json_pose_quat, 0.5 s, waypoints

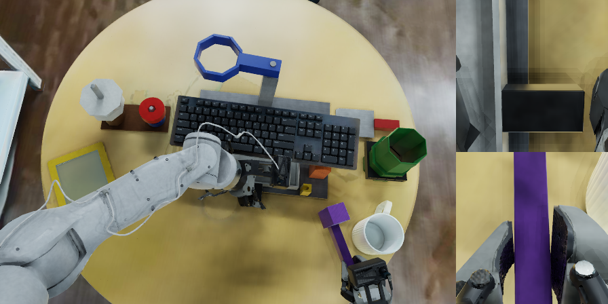R 284 -245 59, 75 34 -57, 41 -91 0, 22. L 426 -31 31, 4 -57 -82, -100 -5 -1, 70. Camera 221 22 918, 31 5 -95, 16 -99 0
{"right": {"position": [0.284, -0.245, 0.059], "rotation": [0.096, -0.867, -0.188, -0.452], "gripper": 0.022}, "left": {"position": [0.426, -0.031, 0.031], "rotation": [0.205, 0.691, -0.657, 0.221], "gripper": 0.070}}

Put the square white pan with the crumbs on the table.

{"right": {"gripper": 0.000}, "left": {"position": [0.425, -0.031, 0.025], "rotation": [0.204, 0.690, -0.659, 0.219], "gripper": 0.011}}
